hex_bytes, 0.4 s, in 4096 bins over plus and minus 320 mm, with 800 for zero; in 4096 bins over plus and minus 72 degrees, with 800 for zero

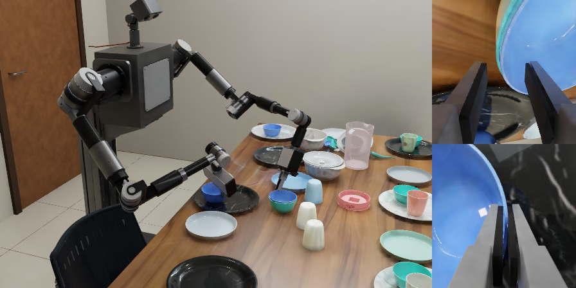R 30 851 1738, 15 86 49, 62 31 -72, 2. L 258 834 1770, -37 87 -32, 17 -28 -94, 22. Camera 907, 0 34 94, 100 0 0

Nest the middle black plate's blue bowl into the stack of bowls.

8267E67A9800800800FFF7DA814783800800800AFB
